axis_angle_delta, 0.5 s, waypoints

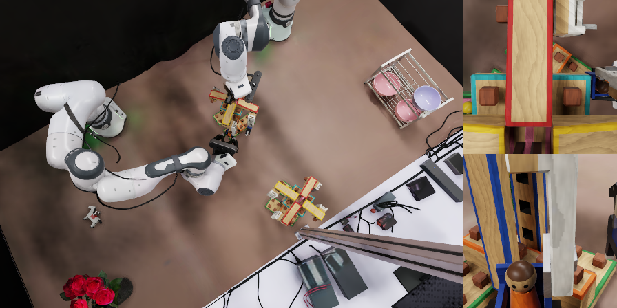R 387 -38 73, -57 70 -43, 78 62 -3, 35. L 315 29 285, 1 0 -100, 61 -79 1, 6. Camera 724 -233 1329, -19 12 -97, 53 85 0

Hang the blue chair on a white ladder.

right position: 0.1 0.0 -0.6; rotation: -0.35 -0.25 -0.90 0.3; gripper: 0.0
left position: -0.3 0.1 -0.1; rotation: 0.07 0.96 -0.25 0.6; gripper: 0.0
